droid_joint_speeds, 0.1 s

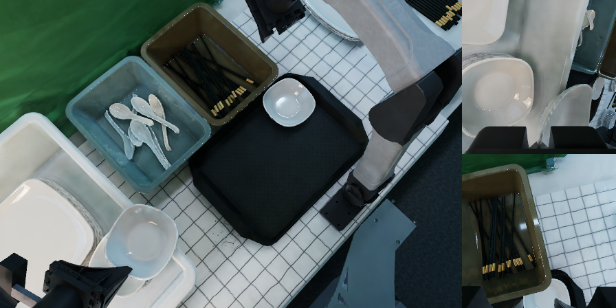R joints -8 107 115 -76 2 6, 379 -349 219, 37 -9 -93, -24 -97 -1, 39. L joints -1 79 70 -65 36 -24, 235 180 189, 21 -59 -78, 25 -74 63, 1. Camera 149 3 778, 18 -19 -97, -70 -71 1

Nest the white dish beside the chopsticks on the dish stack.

[0.00, 0.00, 0.00, 0.00, 0.00, 0.00, 0.48, 0.58, 0.25, 0.16, -0.30, 0.10, 0.63, 1.00]
